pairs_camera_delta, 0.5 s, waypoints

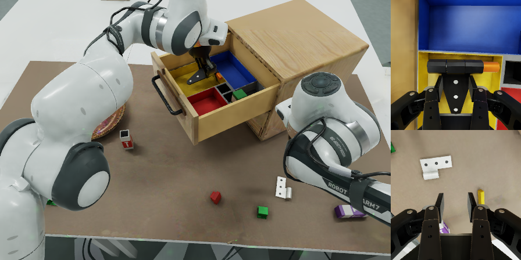R 303 82 783, 19 50 85, 35 -84 41, 34. L 32 -206 904, 16 39 91, 51 75 -41, 43. Camera 862, 0 -57 -82

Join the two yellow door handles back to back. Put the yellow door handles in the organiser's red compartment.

R: position x=+64 y=+8 z=+37 rotation rx=-8.2 ry=-5.6 rz=+0.5 grip=-1 | L: position x=-6 y=+12 z=+5 rotation rx=+0.6 ry=-1.0 rz=+2.5 grip=-10
